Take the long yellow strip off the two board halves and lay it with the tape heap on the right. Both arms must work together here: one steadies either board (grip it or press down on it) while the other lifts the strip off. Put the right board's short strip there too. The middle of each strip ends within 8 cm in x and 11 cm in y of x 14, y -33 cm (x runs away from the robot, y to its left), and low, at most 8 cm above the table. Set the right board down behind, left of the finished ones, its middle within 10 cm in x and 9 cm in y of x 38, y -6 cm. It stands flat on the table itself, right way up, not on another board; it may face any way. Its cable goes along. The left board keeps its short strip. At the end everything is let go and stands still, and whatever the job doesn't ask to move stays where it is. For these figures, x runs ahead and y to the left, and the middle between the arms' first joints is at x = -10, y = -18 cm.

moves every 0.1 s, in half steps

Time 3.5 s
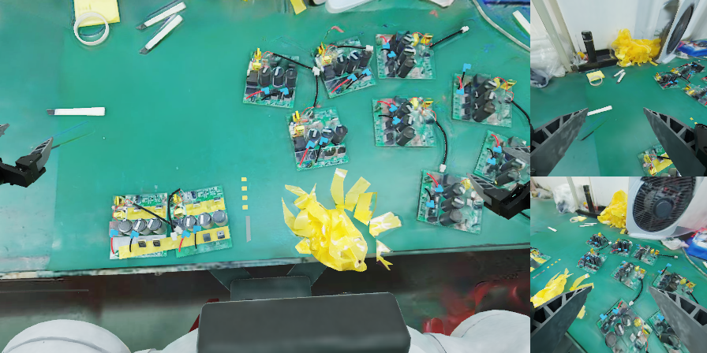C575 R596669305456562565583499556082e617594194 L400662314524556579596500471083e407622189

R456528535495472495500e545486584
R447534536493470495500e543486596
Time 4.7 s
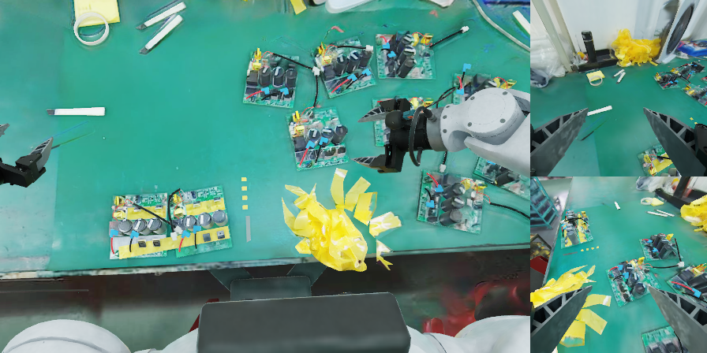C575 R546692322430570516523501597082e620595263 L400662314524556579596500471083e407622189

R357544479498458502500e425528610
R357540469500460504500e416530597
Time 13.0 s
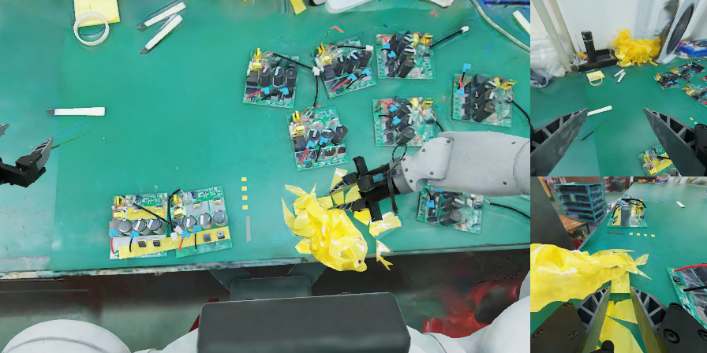C575 R536720296422560482478500598026e602611280 L400662314524556579596500471083e407622189

R500510500
R500508500
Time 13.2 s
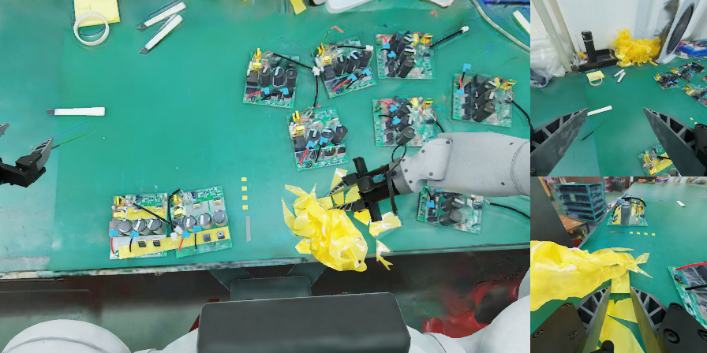C575 R536721296422560482478500598026e602612280 L400662314524556579596500471083e407622189

R500504500500502500515
R500502502500502500515
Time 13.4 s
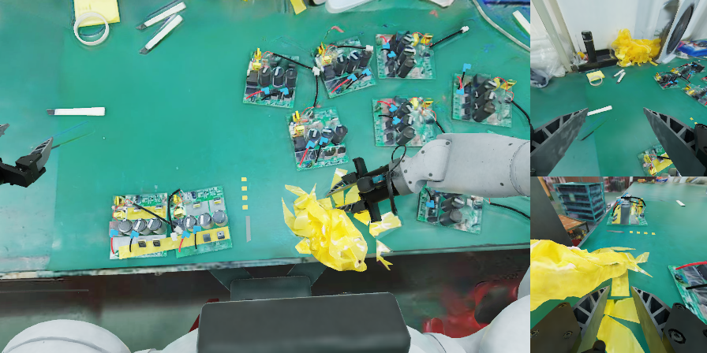C575 R536722296422560483478500598034e602612280 L400662314524556579596500471083e407622189

R498494500500500500525
R496488500500500500517
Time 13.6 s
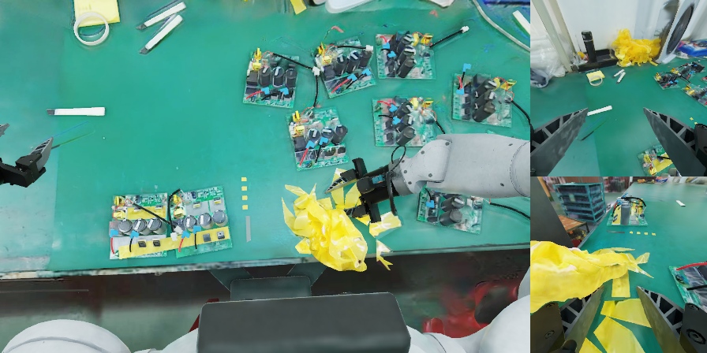C575 R535721295422560482478501598051e602612280 L400662314524556579596500471083e407622189

R498490502502500500509
R500496504
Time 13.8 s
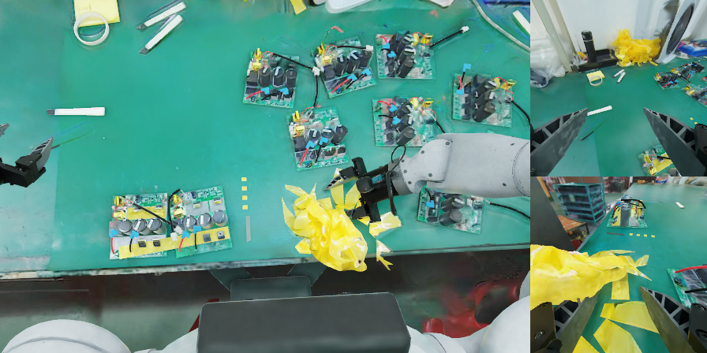C575 R535720295422560483478500598055e603611280 L400662314524556579596500471083e407622189

hold
hold
R493498505e498498504
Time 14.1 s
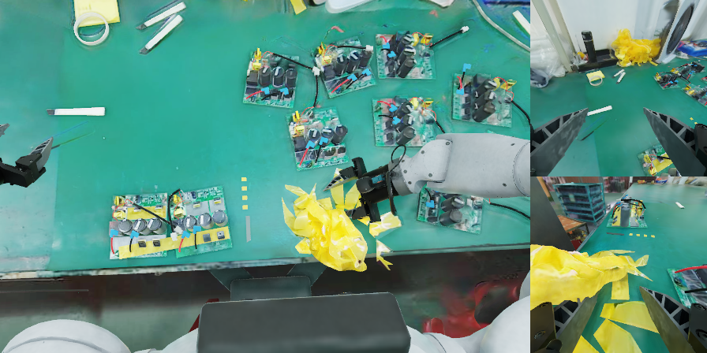C575 R535720296422560483478500598055e603611280 L400662314524556579596500471083e407622189

R468498512500502498500e491500509
R435494519500506498500e480500518
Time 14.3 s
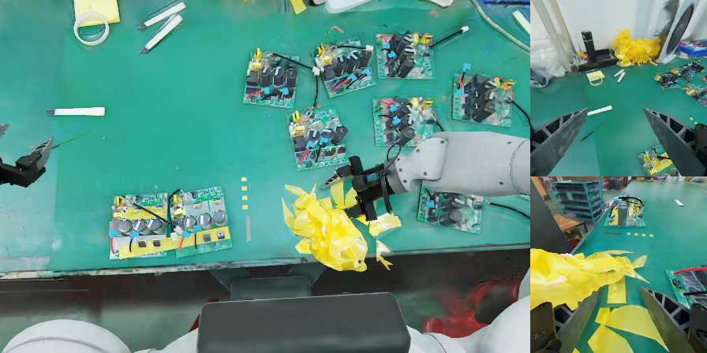C575 R531721297423561484480500598055e601611281 L400662314524556579596500471083e407622189

R401486523500508498500e471498527
R381480518500506496500e462498532
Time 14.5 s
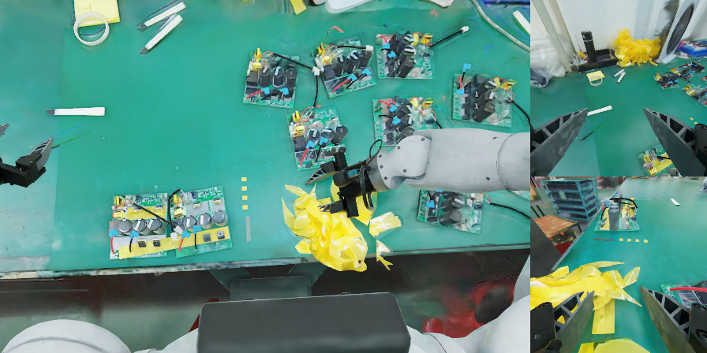C575 R521720299423563487484501599055e598611284 L400662314524556579596500471083e407622189

R366474511501504494500e456498535
R361468498499502492500e449496536
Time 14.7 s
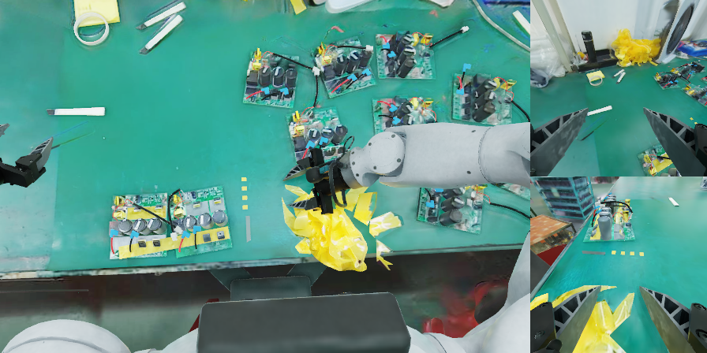C575 R508718301426566489487501599055e594611287 L400662314524556579596500471083e407622189

R363462484499500492500e445494536
R372462471501498490500e444492534
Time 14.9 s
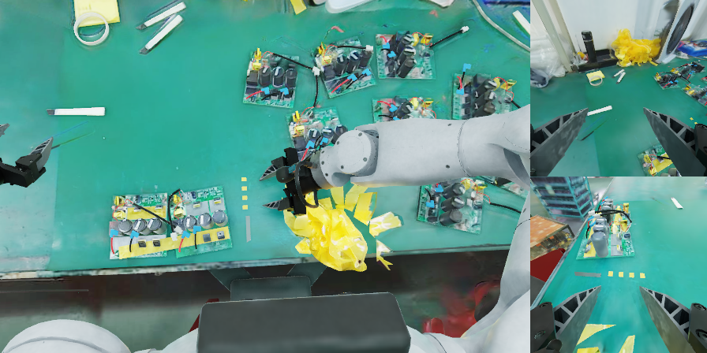C575 R495715299428569490488502599055e589610291 L400662314524556579596500471083e407622189

R388462457504494486500e444490532
R405460449504492486500e446488528
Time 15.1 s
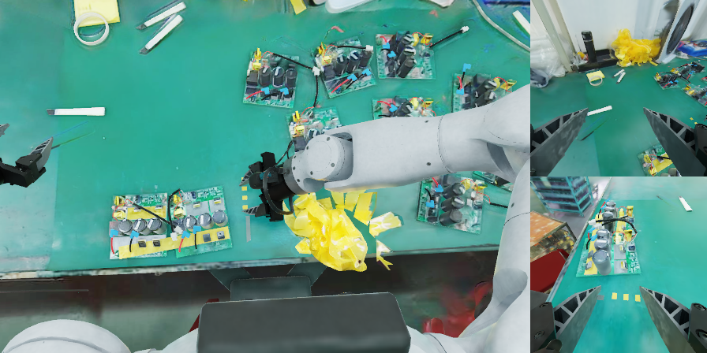C575 R485712295433573490487502599055e583609293 L400662314524556579596500471083e407622189

R421462449503492488500e451490522
R441468453503490490500e460492517
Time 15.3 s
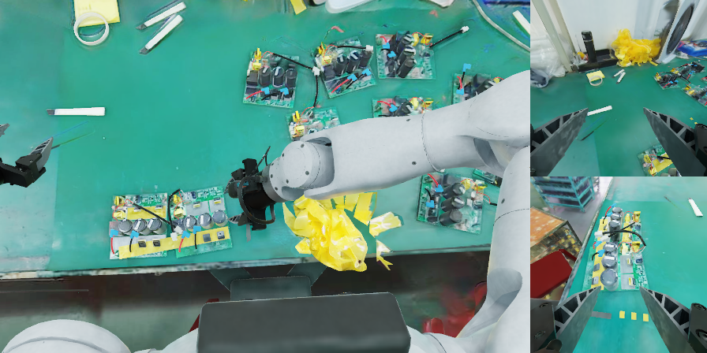C575 R479708290437577489484501599055e579608296 L400662314524556579596500471083e407622189

R460476461503492492500e468492512
R476484477503494494500e481494508
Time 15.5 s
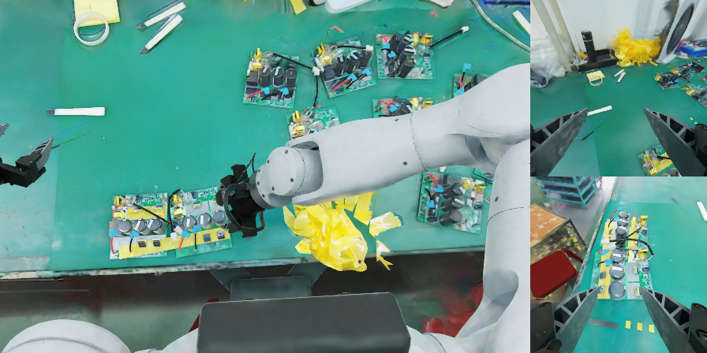C575 R475707287439579489482501598055e576608297 L400662314524556579596500471083e407622189

R489492491e492498503
R496496500
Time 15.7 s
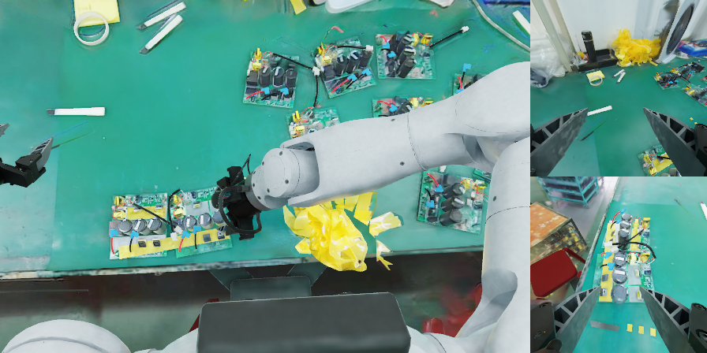C575 R474706286440579488481500598055e575608297 L400662314524556579596500471083e407622189

hold
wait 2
R486520498e484516500
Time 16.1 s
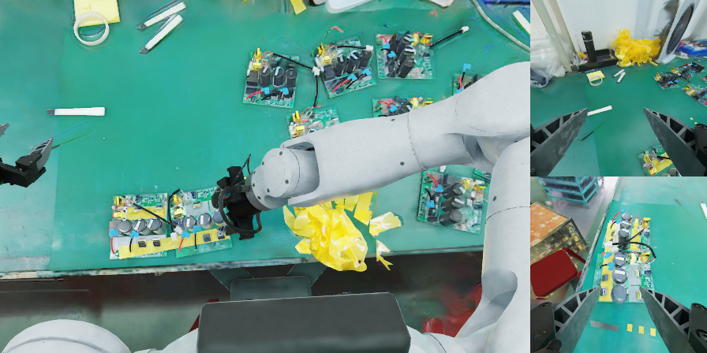C575 R474706286440579488481500598055e574609297 L400662314524556579596500471083e407622189

R460556493e452546496
R452566482e442554493
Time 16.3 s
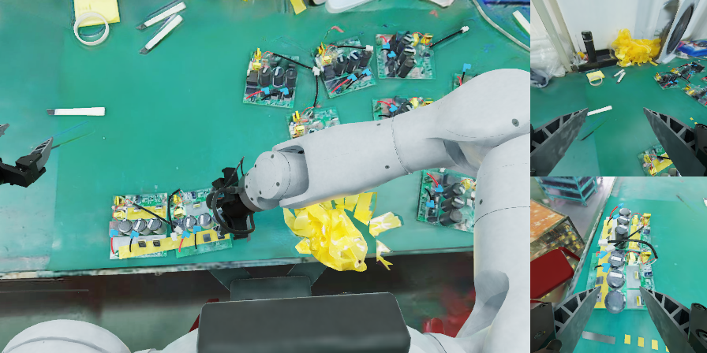C575 R470712286440579489481500598055e570612297 L400662314524556579596500471083e407622189

R470536480e466532494
R489510489
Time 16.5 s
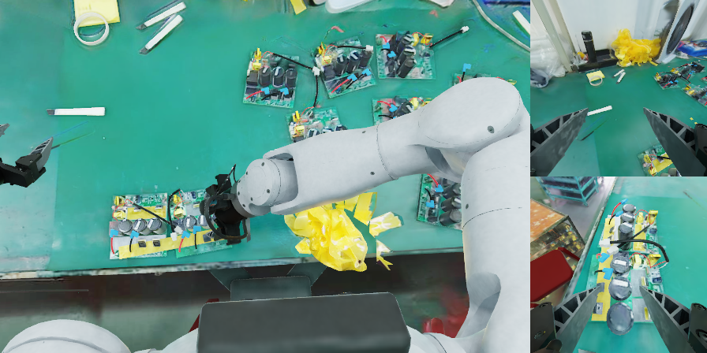C575 R468715284440579488481500598055e567615296 L400662314524556579596500471083e407622189

hold
hold
hold
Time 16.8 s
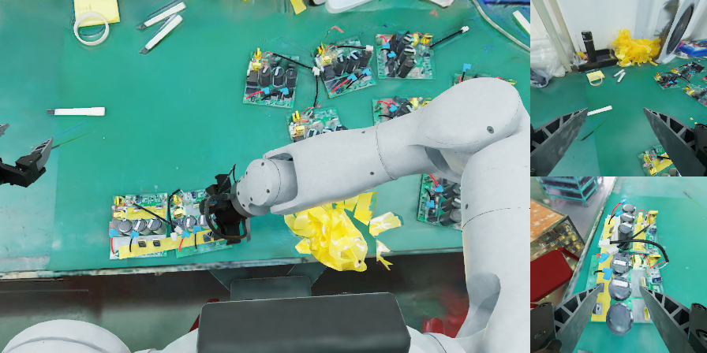C575 R468715284440579488481500598055e567615296 L400662314524556579596500471083e407622189

R498504500500502500460
R498506502500502500460
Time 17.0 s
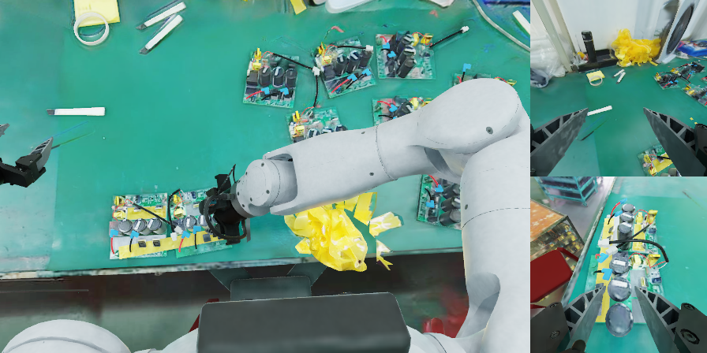C575 R467715284440579488481500598036e567616296 L400662314524556579596500471083e407622189

R500504500500500500460
R502500502500500500471
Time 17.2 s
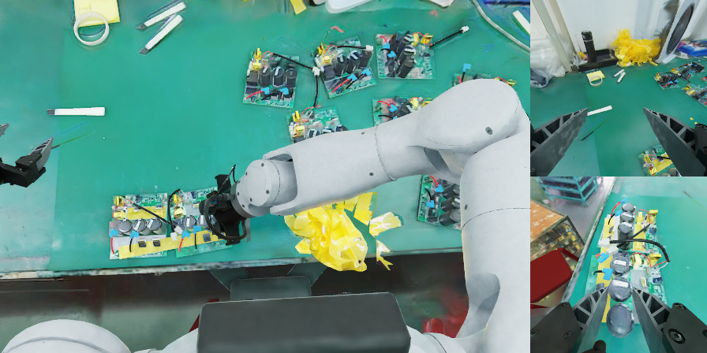C575 R467715284440579488481500598030e567616296 L400662314524556579596500471083e407622189

R502500502500500500471
R500500500500500500471
R502500500 L506510497498506504500e496494500
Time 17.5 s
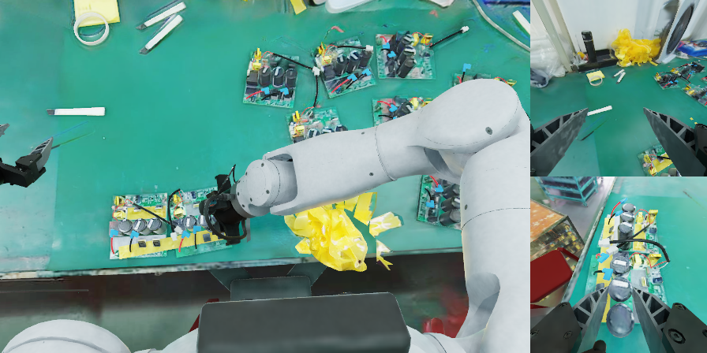C575 R467715284440579488481500598030e567616296 L400662314524556579596501471083e407622189

L522534484492520515500e486480500
L543570463485540526500e475462503
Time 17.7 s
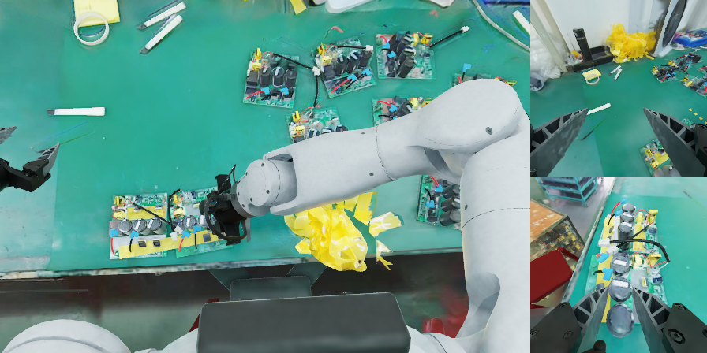C575 R467715284440579488481500598030e567616296 L403667312527560575592507461083e405619189

L562602433478558534500e467446508
L572624400470572537500e462438514
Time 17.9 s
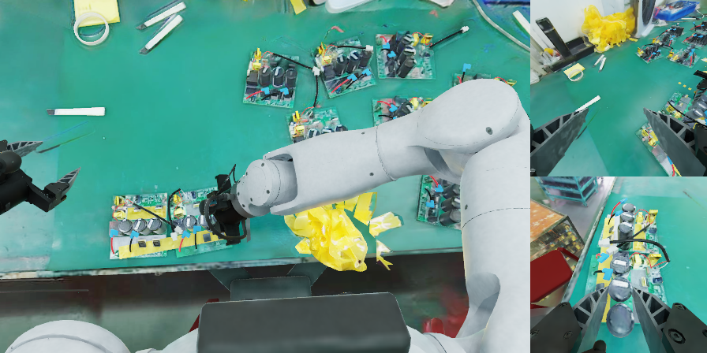C575 R467715284440579488481500598030e567616296 L410678304534570562579515440083e401614190

L572634365464582534500e461436524
L558624344460584530500e464440530
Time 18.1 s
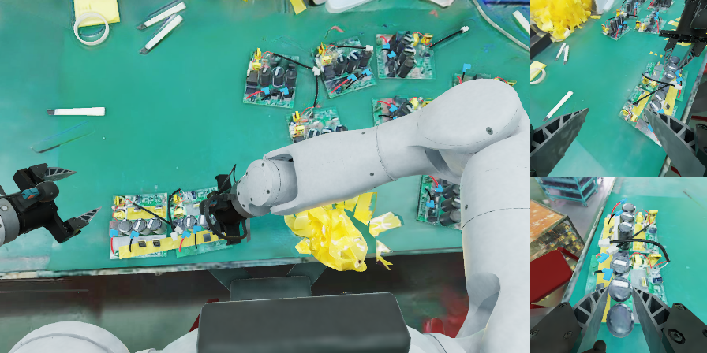C575 R467715284440579488481500598030e567616296 L417691290541582541554515417083e398608193

L539606335461576524500e470450531
L524574360466562514500e479464528
